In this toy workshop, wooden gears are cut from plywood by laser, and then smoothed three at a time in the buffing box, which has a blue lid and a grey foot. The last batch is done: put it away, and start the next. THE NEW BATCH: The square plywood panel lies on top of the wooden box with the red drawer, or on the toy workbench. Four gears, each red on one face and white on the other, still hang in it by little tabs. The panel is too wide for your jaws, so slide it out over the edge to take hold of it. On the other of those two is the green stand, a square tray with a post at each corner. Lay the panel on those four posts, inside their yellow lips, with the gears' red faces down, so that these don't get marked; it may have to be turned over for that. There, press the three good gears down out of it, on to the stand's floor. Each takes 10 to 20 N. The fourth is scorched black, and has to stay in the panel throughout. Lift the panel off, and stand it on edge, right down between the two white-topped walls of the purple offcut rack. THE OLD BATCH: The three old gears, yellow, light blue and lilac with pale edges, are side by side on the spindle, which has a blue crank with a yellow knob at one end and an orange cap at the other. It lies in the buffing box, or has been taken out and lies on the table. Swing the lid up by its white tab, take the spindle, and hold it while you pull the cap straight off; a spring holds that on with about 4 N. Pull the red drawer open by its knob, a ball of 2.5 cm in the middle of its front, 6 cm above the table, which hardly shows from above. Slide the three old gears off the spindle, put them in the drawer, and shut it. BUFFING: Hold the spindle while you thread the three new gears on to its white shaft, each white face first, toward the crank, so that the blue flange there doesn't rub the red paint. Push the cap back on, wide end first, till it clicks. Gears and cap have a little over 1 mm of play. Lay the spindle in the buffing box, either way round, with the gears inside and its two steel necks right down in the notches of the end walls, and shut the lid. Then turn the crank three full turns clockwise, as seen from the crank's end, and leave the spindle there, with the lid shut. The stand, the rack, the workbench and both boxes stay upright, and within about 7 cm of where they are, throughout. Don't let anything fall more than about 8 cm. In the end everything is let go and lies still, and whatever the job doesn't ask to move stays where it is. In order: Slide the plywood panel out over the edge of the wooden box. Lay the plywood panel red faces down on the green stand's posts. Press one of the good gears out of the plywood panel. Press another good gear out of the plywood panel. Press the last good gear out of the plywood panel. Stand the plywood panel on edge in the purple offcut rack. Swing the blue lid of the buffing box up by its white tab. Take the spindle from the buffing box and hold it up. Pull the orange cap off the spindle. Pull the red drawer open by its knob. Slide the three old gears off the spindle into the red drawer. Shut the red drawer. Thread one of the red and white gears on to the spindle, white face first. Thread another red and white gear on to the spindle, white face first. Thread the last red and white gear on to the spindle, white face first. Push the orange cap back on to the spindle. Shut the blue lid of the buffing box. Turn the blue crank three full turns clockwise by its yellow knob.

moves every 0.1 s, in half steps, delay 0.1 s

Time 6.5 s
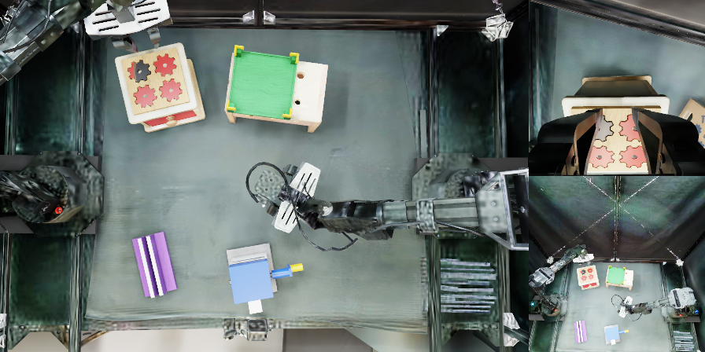C587 R507711256456585531454508412064 L441685331502600501402502478033

L498510502
L498514502
L500518502
L500520502
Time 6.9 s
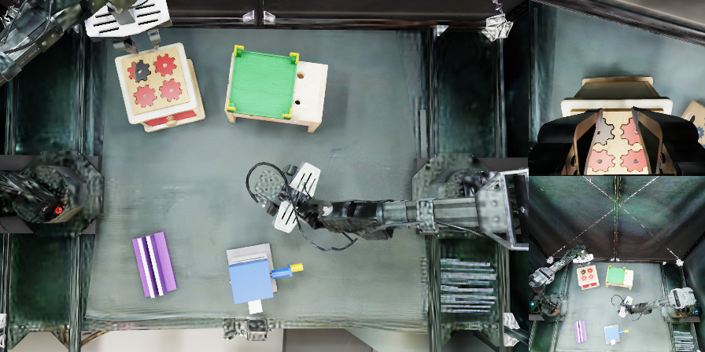C587 R507711256456585531454508412064 L441687331502600502402503478033

L500516502
L500518500
L498522500
L498526500
